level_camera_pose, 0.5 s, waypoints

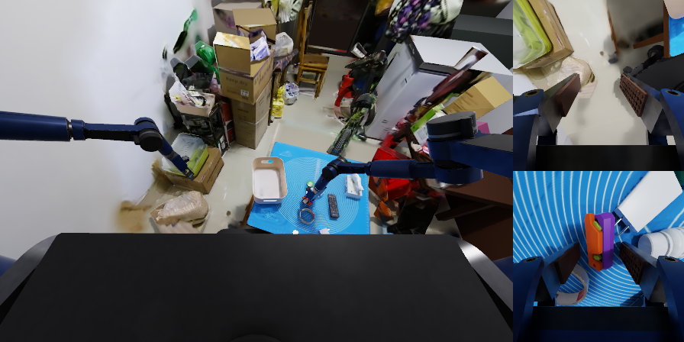R 321 928 381, 0 100 0, 86 0 50, 54. L -336 703 427, 9 100 3, 79 -5 -61, 54. Base. Camera 947, 1 84 54, 100 -1 0
R580732345500600500586500550054 L416676357509600503579495439054 B500500500

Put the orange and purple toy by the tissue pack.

R580732345500600500586500550000 L416676357509600503579495439056
